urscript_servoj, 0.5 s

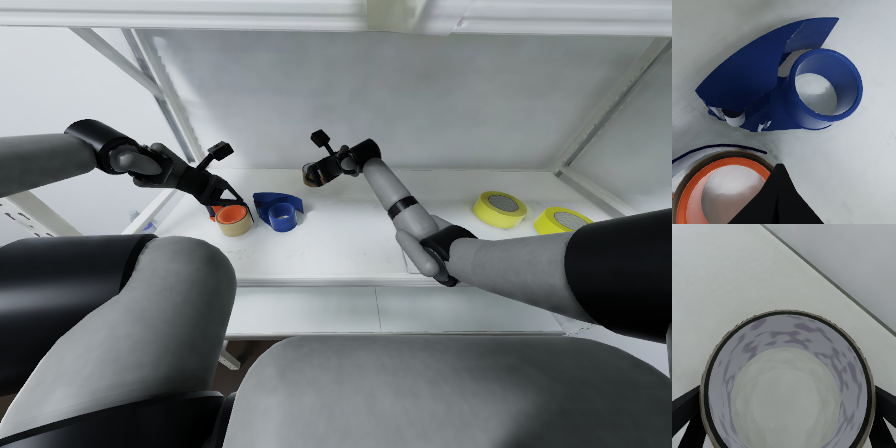R joints -31 -11 -20 -77 -9 48 -34, 692 113 65, 52 62 -58, 77 -63 1, 84. L joints -5 104 4 -121 75 32 -43, 494 301 102, 35 -55 -76, -70 -69 18, 0. Torso joints 675. Base. Camera 65 55 445, 71 -1 -70, 0 -100 1
servoj([-0.5424, -0.1944, -0.3495, -1.3467, -0.1595, 0.8450, -0.5952]) # right
rq_move(17) # right
servoj([-0.0873, 1.8220, 0.0762, -2.1204, 1.3156, 0.5632, -0.7459]) # left
rq_move(255) # left
set_torso([0.675])
set_base([0.000, 0.000, 0.0000])

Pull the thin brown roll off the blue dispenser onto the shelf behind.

servoj([-0.5278, -0.1976, -0.3446, -1.3037, -0.1715, 0.7969, -0.5952]) # right
rq_move(47) # right
set_base([0.000, 0.000, -0.0002])
